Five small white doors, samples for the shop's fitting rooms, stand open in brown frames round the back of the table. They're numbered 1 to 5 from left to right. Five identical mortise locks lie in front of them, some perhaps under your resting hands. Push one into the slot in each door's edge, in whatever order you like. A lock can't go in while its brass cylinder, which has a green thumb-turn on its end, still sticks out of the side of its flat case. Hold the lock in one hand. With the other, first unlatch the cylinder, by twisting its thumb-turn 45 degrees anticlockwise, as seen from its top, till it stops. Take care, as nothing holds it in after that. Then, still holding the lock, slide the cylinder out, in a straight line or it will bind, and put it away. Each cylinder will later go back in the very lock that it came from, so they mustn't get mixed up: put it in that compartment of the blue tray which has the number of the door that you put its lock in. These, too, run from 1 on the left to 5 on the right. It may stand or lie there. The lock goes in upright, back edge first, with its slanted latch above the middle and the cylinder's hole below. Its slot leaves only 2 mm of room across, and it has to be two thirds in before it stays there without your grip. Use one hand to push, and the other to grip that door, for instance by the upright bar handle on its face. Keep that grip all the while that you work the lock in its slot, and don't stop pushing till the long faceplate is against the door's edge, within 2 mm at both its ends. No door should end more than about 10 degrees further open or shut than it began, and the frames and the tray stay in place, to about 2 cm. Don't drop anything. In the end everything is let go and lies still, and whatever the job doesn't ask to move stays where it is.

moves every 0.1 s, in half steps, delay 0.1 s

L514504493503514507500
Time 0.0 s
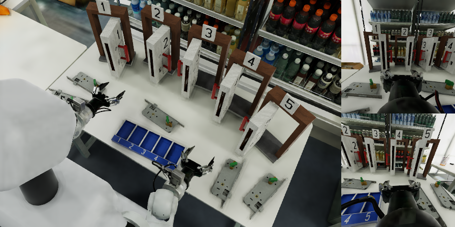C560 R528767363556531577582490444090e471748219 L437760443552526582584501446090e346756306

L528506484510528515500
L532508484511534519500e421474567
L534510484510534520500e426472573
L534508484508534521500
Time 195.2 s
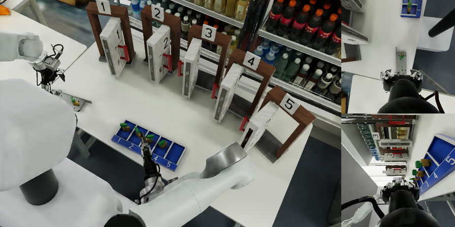C560 R466761378477502597502600498032e539689319 L370774441502600506462507408090e330634383

L496548495
L502550504500498500500
L496550497
L499540498
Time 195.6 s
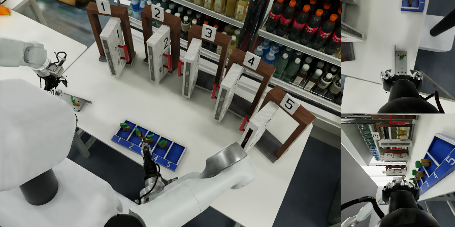C560 R466761378477502597502600499032e539689319 L370784441502600506462506408090e331639388

L500534500
L499532498
L499520498
L500516500
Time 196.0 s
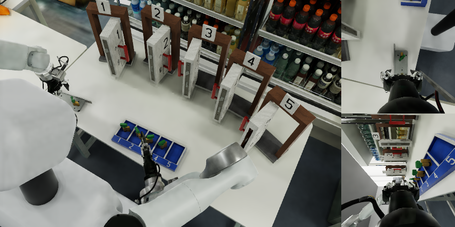C560 R466761378477502597502600499032e539689319 L370790441501600505463505407090e333643391

L503516501
L499518498
L499516498e495516504
L500516500
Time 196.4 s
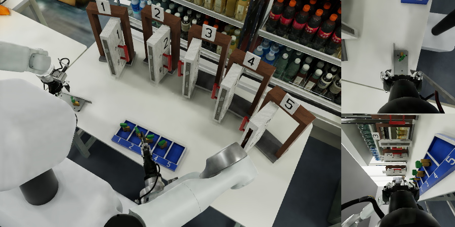C560 R466761378477502597502600499032e539689319 L370793441501600505463505407090e334645392

L500516500
L500510500500498500460
L500504500500498500460
L500500500500498500460
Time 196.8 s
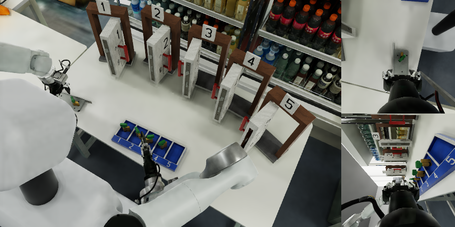C560 R466761378477502597502600499032e539689319 L370795441501600505463505407074e333647393

L498502501502500499460
L498502501502500499460
L498502501500498500460
hold
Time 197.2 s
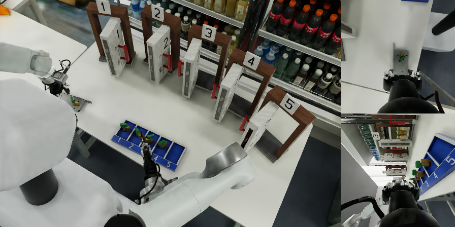C560 R466761378477502597502600499032e539689319 L370795441501600505463505407068e333647393

hold
hold
hold
L500472500
L500442500
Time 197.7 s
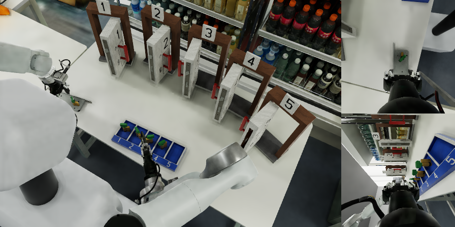C560 R466761378477502597502600499032e539689319 L369795440501600505464505407068e333646393

L511428504506516499490
L517432507512532497490
L527442496510538497490
L534446492509538500490
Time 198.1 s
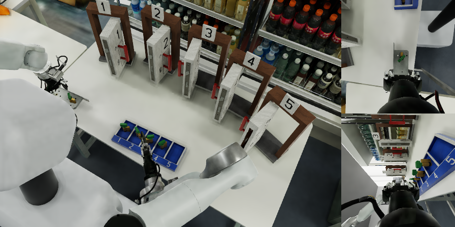C560 R466761378477502597502600499032e539689319 L370784439502600508450508414068e330639387

L547452491508540498490
L550456489508540498490e500474482
L551462486506538499490
L555466485506538499490
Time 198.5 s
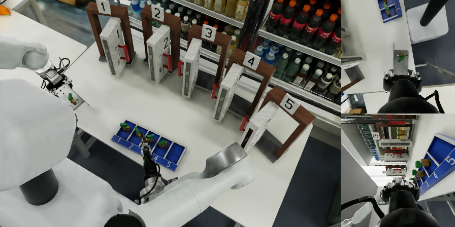C560 R466761378477502597502600499032e539689319 L378776436505599512428512432068e331633384

L560470487506540499490
L562472486506540499490
L562476486505540497490
L562478486504540498490
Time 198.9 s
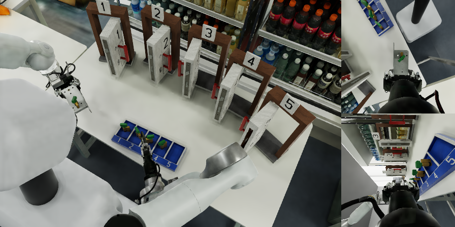C560 R466761378477502597502600499032e539689319 L388772432508599513412513455068e334629383

L560480487504540498490
L562482486504540498490e516494506
L560484482504540498490
L563484483504540498490
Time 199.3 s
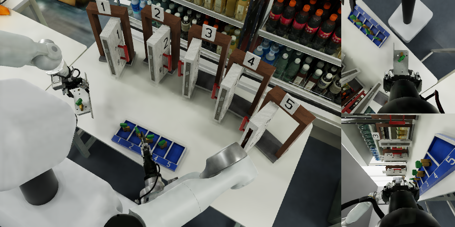C560 R466761378477502597502600499032e539689319 L398769428513598512403515483068e338627384

L563486483502540499490
L561488484502540499490
L561488484504540498490
L560488487504540498490
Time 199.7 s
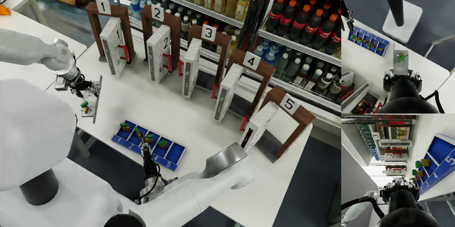C560 R466761378477502597502600499032e539689319 L409767424516598509402515512068e344626387

L563488483504540498490
L563488483504538498490
L563488483504538498490
L561490484504540498490
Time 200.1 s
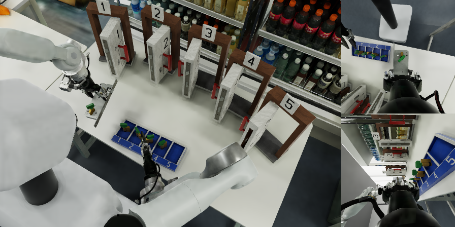C560 R466761378477502597502600499032e539689319 L419766420518598505409515539068e350625389

L561490484504540498490
L561492484504540498490
L563492483504538498490
L562490481504538500490
